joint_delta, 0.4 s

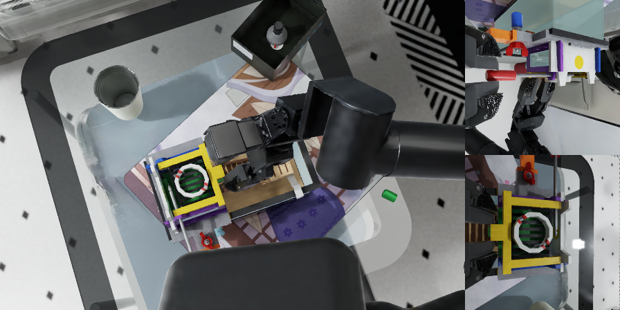R joints -33 -44 57 -132 -4 65 51, 313 -36 184, 0 49 -87, 100 0 1, 22. L joints 151 126 51 -113 139 -52 -65, 154 74 175, 70 -72 0, 1 1 100, 15. Camera 130 16 1174, 20 -7 -98, -33 -94 0

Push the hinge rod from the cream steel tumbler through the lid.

R500500500500500500500478 L466493510498511528518485
